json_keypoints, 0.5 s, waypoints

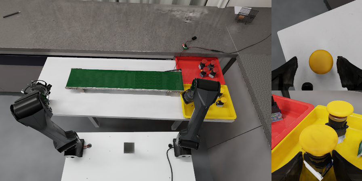R 321 -511 25, 37 -81 -46, -90 -43 2, 44. L 271 532 87, 25 55 -80, 90 -44 -2, 55. Camera -153 -37 896, 50 0 -87, -1 -100 0
{"right": {"points": [276.4, -413.9, 79.9, 350.3, -496.9, 24.2, 292.2, -524.5, 25.6]}, "left": {"points": [241.0, 466.3, 183.3, 304.4, 515.3, 86.4, 236.8, 548.3, 88.0]}}

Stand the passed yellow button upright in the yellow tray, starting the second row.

{"right": {"points": [276.3, -413.9, 79.8, 335.6, -503.8, 24.6, 306.9, -517.5, 25.3]}, "left": {"points": [242.6, 470.2, 171.7, 306.7, 519.0, 74.9, 238.6, 552.2, 76.2]}}
